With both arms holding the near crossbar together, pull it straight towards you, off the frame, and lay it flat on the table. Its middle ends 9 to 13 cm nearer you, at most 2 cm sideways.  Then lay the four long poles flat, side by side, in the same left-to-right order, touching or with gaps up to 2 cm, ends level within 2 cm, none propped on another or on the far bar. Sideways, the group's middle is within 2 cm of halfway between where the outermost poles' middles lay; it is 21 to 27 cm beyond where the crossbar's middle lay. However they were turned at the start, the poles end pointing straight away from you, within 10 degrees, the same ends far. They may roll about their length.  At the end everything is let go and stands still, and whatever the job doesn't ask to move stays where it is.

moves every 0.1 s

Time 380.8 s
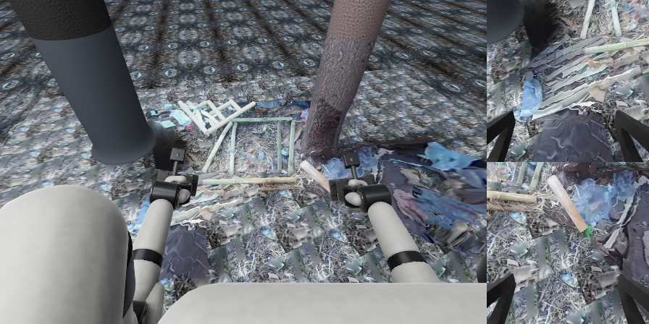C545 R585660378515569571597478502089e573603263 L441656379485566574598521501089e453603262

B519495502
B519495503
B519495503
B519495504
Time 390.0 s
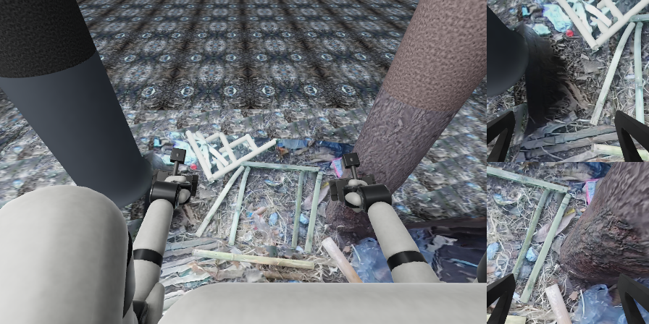C545 R585660378515569571597478502089e573603263 L441656379485566574598521501089e453603262

B514496503
B509497502
B505498501
hold
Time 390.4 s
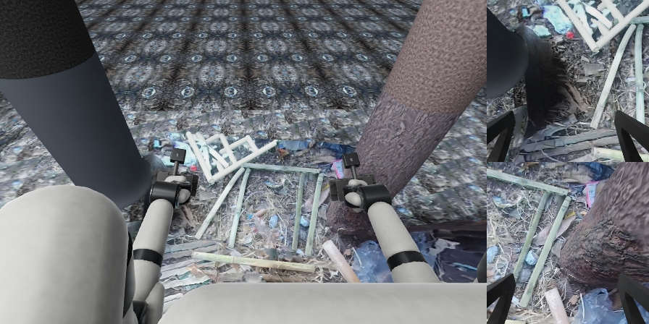C545 R585660378515569571597478502089e573603263 L441656379485566574598521501089e453603262

hold
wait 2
R500507500e500507500 L500507500e500507500
R500514500e500514500 L500514500e500514500
R500519500e500519500 L500520500e500519500
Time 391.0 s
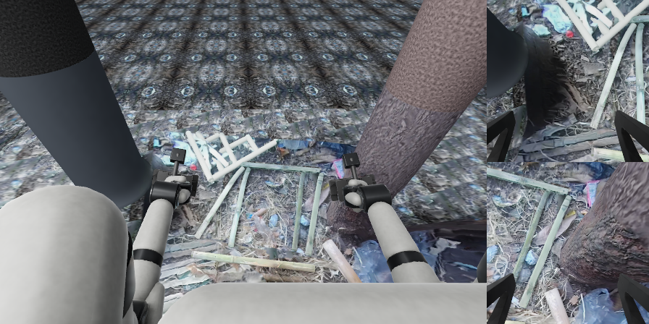C545 R585660378515569571597478502089e573603263 L441656379485566574598521501089e453603262

R500521500e500521500 L500521500e500521500
R500522500e500522500 L500521500e500522500
R500522500e500522500 L500521500e500522500
R500521500e500522500 L500521500e500521500
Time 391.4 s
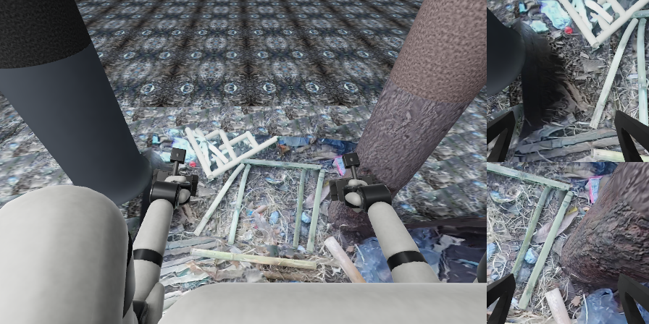C545 R585660378515569571597478502089e573603263 L441656379485566574598521501089e453603262

R500521500e500521500 L500521501e500521500
R500522500e500521500 L500521501e500521500
R500522500e500522500 L500522500e500522500
R500521500e500522500 L500521500e500522500
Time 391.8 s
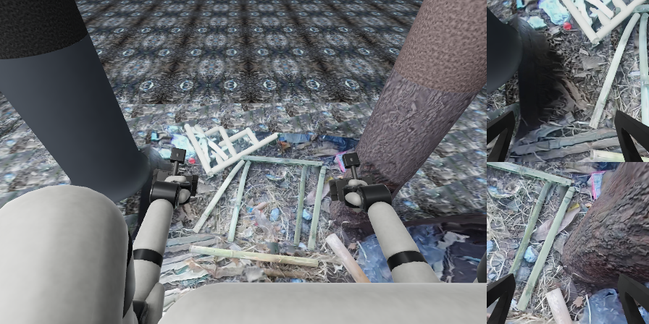C545 R585660378515569571597478502089e573603263 L441656379485566574598521501089e453603262

R500521500e500522500 L500522500e500522500
R500521500e500521500 L500522500e500521500
R499521500e500521500 L500521500e500521500
R499521500e500521500 L500521500e500521500
